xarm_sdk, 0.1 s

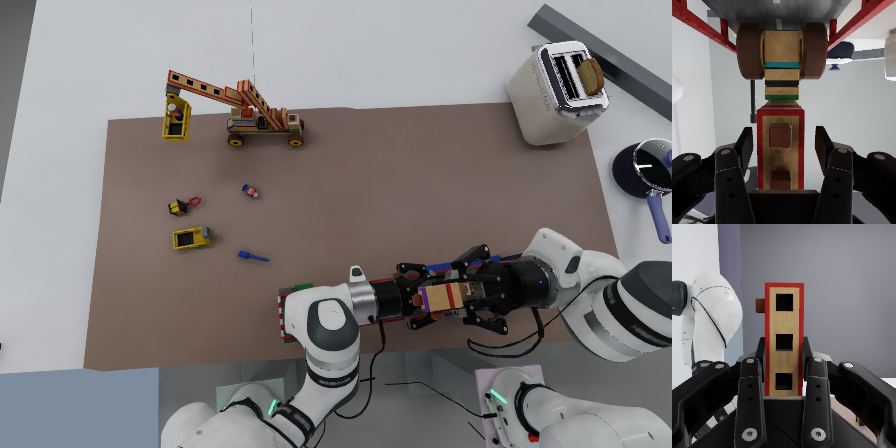R 318 -22 470, -8 96 28, 100 8 0, 32. L 326 -103 242, 9 -98 -16, 100 9 0, 56. Camera 324 140 934, 23 -2 -97, -5 -100 1
right.set_servo_cartesian([317.8, -21.8, 470.1, 0.1, -73.7, -85.5])
right.set_gripper_position(311)
left.set_servo_cartesian([325.9, -103.0, 241.7, -178.6, 80.8, 96.5])
left.set_gripper_position(540)

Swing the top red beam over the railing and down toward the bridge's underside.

right.set_gripper_position(0)
left.set_servo_cartesian([324.4, -99.1, 245.3, -177.9, 81.0, 97.1])
left.set_gripper_position(541)
